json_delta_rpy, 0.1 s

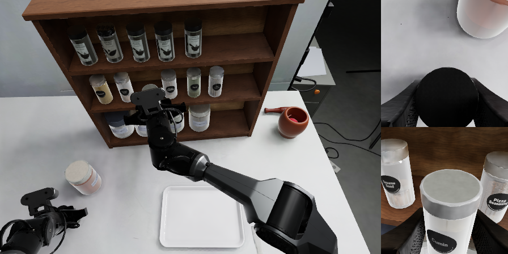R 460 87 292, 94 19 -30, 20 -98 1, 42. L 217 375 75, 48 14 -87, 27 -96 -1, 42. Camera 9 -3 778, 58 -2 -81, -6 -100 -2

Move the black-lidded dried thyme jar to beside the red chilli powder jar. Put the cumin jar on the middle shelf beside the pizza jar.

{"right": {"rotation": {"roll": -0.1, "pitch": 0.1, "yaw": 0.2}, "grip": 0.00}, "left": {"position": {"x": -0.2, "y": 0.0, "z": -0.3}, "grip": 0.00}}
